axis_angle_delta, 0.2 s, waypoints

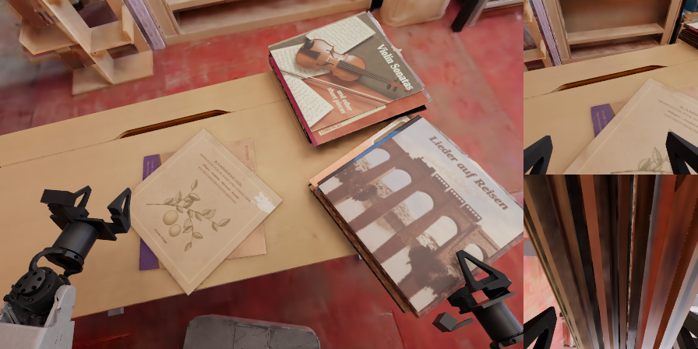R 390 -476 35, 88 46 -15, 14 6 99, 90. L 443 250 173, 93 0 -36, 0 -100 -1, 89. Camera 280 -152 725, 37 14 -92, 11 -99 -10

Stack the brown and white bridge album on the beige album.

right position: 0.0 0.0 -0.6; rotation: -0.26 0.60 0.75 0.3; gripper: 9.0
left gripper: 8.9
